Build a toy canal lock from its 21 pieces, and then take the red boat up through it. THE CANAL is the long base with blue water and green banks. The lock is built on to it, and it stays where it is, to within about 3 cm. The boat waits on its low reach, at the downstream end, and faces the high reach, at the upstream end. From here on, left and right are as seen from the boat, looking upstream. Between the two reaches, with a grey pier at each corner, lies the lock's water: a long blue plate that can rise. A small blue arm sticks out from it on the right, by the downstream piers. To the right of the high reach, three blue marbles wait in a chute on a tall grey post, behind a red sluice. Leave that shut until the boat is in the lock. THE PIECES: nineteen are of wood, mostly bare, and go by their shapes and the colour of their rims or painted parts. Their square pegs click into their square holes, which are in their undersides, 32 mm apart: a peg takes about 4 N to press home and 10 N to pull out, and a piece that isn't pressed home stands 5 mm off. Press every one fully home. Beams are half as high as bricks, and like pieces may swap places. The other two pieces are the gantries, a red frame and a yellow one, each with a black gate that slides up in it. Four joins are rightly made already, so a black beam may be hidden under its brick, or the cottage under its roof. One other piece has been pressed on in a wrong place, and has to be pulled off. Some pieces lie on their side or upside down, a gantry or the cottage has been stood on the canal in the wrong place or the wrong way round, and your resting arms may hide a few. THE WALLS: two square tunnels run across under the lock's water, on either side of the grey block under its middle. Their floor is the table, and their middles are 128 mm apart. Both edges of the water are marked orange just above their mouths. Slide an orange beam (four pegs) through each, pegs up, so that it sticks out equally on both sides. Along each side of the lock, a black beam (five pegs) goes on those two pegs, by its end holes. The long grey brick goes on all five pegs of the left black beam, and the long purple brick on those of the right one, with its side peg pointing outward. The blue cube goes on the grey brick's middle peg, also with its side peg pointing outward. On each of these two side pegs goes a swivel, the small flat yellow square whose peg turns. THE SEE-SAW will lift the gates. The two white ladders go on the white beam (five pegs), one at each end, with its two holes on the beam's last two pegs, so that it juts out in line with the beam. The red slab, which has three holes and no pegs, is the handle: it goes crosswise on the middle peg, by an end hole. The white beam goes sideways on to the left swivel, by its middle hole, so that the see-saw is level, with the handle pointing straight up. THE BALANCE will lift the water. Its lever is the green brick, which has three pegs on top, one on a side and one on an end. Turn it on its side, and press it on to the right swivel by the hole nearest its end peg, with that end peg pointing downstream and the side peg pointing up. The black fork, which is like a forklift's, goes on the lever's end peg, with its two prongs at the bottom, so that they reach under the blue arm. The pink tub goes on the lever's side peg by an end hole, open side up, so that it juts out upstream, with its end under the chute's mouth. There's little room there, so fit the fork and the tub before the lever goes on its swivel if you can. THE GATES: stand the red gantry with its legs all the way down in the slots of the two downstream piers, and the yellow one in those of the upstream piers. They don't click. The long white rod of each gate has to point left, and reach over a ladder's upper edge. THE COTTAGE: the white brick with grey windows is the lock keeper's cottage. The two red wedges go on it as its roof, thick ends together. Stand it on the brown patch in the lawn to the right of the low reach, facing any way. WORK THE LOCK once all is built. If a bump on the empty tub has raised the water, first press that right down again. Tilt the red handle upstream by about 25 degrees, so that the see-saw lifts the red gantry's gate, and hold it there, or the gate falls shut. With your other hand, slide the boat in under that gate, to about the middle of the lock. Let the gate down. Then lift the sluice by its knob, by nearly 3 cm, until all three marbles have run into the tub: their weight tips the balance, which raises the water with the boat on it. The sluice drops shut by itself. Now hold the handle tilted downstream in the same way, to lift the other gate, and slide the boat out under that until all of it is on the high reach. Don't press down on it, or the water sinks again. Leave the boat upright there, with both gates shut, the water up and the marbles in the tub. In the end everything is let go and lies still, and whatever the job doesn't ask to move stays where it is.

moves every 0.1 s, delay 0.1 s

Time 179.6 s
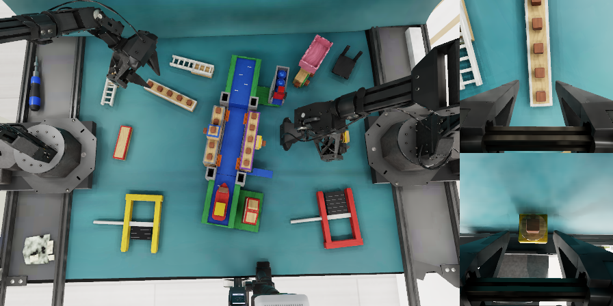C577 R585693302570571497504500600049 L454685343540589478451501413040

hold
hold
R500501500501500500467
R501501500500500499467
R500500500500500500479
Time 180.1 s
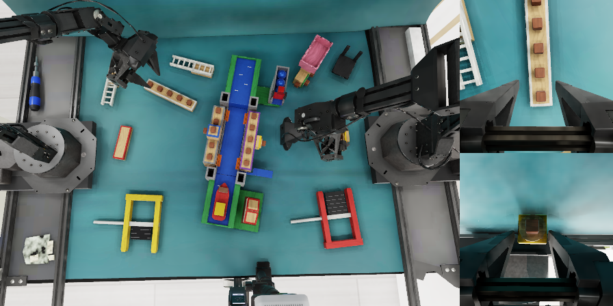C577 R585694302570571497504500600030 L454685343540589478451501413040

R500500500500500500487
R500500500500500500487
R500500500500500500487
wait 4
R500489500
R500477500
R494478499511502502490
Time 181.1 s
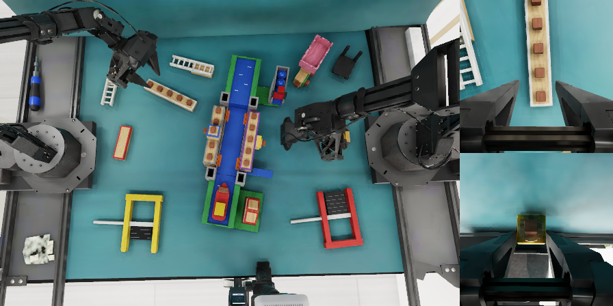C577 R586691302571570497504499600030 L454685343540589478451501413040

R488484497523504504490
R480491493534505508490
R474493490539505512490
R471494489540506517490
